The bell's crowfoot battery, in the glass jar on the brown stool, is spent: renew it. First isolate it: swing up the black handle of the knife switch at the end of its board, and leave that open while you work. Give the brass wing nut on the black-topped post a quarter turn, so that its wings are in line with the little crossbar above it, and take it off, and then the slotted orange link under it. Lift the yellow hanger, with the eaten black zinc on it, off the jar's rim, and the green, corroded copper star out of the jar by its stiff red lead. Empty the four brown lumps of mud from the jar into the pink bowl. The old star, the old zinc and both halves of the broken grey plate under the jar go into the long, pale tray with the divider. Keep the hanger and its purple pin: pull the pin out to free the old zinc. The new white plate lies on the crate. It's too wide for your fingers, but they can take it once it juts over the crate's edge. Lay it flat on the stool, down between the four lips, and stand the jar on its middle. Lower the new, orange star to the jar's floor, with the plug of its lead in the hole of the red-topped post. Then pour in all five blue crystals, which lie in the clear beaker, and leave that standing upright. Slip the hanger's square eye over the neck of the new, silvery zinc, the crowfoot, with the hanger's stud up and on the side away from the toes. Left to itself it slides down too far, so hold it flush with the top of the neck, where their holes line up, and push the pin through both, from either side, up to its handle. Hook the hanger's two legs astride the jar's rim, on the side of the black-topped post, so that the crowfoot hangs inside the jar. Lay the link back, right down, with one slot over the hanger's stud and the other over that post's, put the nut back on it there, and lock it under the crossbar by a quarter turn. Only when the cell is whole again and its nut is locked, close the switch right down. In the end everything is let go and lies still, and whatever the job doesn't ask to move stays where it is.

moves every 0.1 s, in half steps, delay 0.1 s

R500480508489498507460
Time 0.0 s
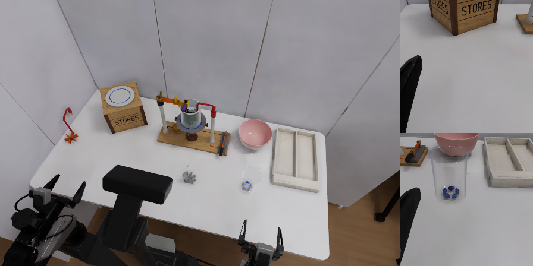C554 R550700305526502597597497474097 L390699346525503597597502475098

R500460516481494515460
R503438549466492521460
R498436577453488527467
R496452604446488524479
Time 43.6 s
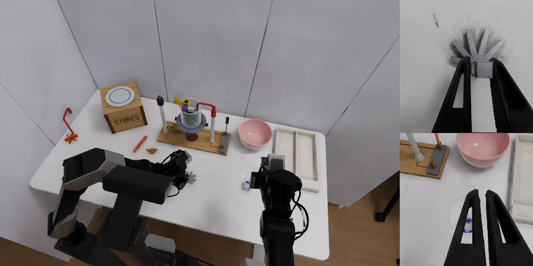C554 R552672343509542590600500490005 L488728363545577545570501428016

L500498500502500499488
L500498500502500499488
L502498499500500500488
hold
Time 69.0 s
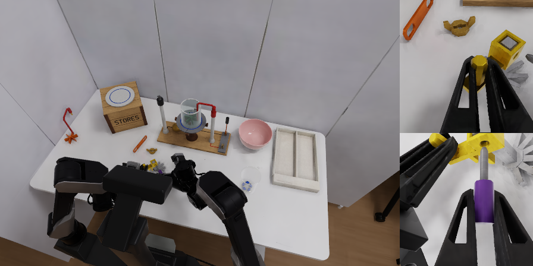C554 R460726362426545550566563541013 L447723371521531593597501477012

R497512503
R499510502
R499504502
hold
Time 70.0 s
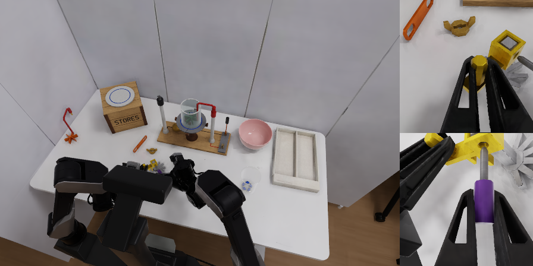C554 R459728364426546549566562542013 L447723371521531593597501477012

R492502510
R492502510
R494502510
R494502510
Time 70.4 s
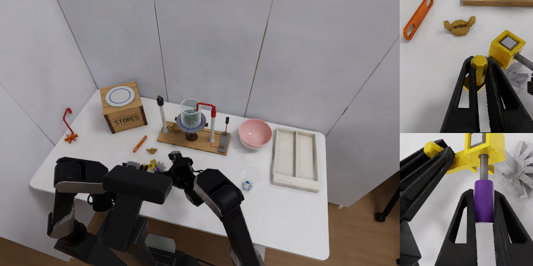C554 R458728366426546549566562542013 L447723371521531593597501477012

R493502512
R494502510
R494502510
R493502512
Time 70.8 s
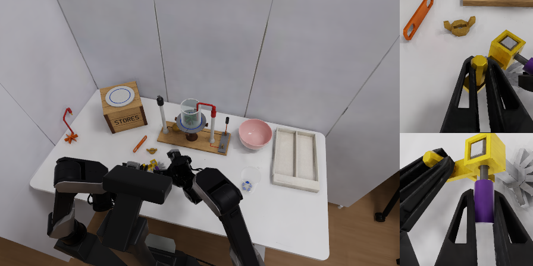C554 R456728367426546549566562542013 L447723371521531593597501477012

R494500510
R494502510
R493502512
R495502512
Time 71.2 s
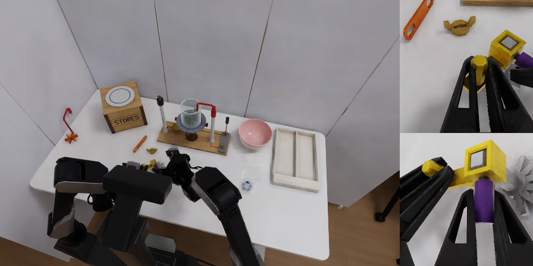C554 R455728369426546549566562542013 L447723371521531593597501477012

R498502507
hold
hold
hold
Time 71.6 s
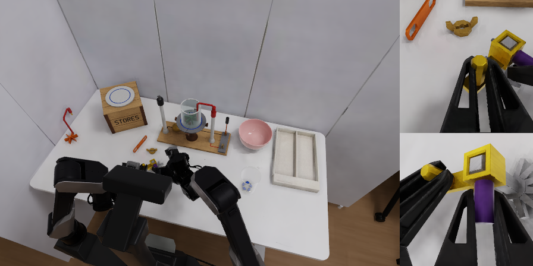C554 R455728370426546549566562542013 L446723372520531593598502478012

R501500502500502500515 L502500499
R501500502500502500515 L502498499
R520490489500502500512
R537478476
R554466469506496498500 L500500500500500500517
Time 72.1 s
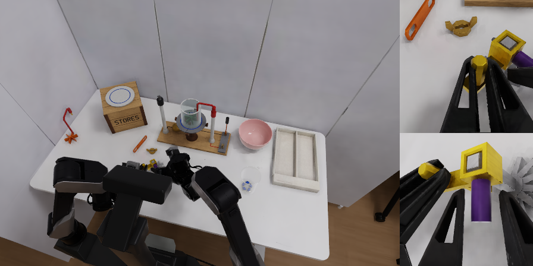C554 R457728369427547549567562541027 L446723371521531593597502478012

R560456470512490497500 L500500500500500500517
R586458480526474489508 L500486484500500500513
R604462487539460482508 L497472466
R620466501542460481505 L497460457
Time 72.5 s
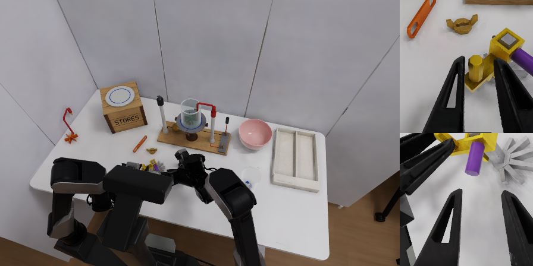C554 R469723363422546542562550560032 L446722369520532593598502478028

R623466505542460481500 L495462458
R622470509542462481500 L498476476
R617472513542462481500 L502490491
R592502536535468483500 L502498499
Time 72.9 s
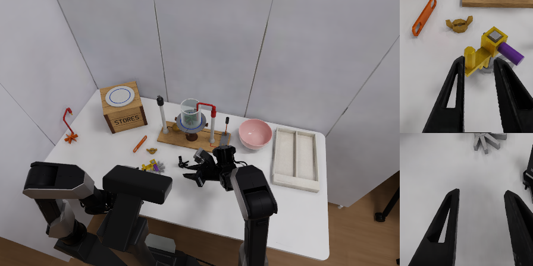C554 R491719361416547528540517590035 L445716363522531593597501477028

R567528559525476485500
R527548557508488492500
R498554546
R487536522
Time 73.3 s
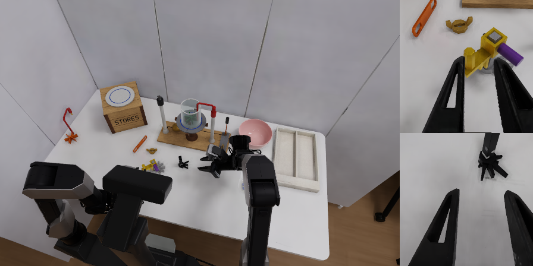C554 R501724372417550524527499596035 L445716363521531593597501477028

R489516505
R493504498
R493498498
R495498495
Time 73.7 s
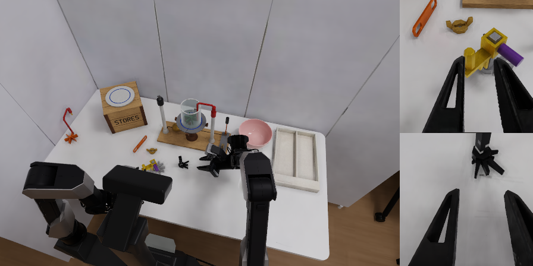C554 R501726373417550523527500596035 L445716363521531593597501477028

R495498495
R495498497
hold
hold
hold
